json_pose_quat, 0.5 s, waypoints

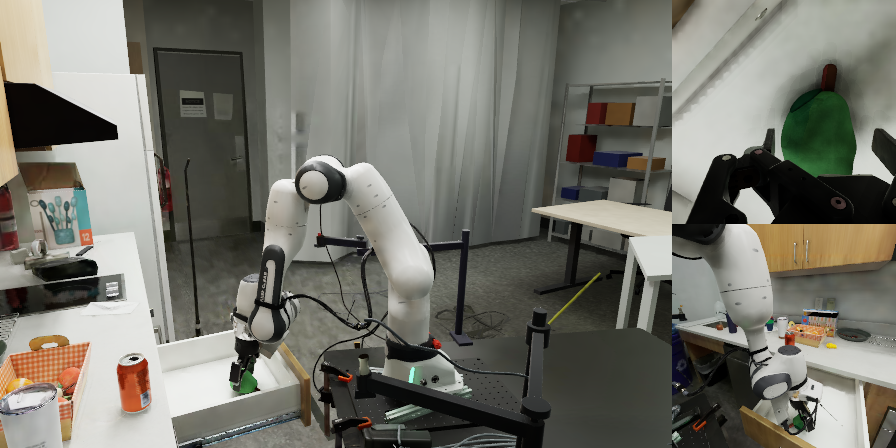R 451 -162 60, 14 -7 -99, 41 91 -1, 88. Camera 365 1100 856, -15 -96 -24, -99 15 0
{"arm": {"position": [0.451, -0.162, 0.060], "rotation": [0.074, 0.207, 0.975, -0.022], "gripper": 0.088}}

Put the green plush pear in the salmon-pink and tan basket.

{"arm": {"position": [0.454, -0.164, 0.059], "rotation": [0.076, 0.208, 0.975, -0.019]}}
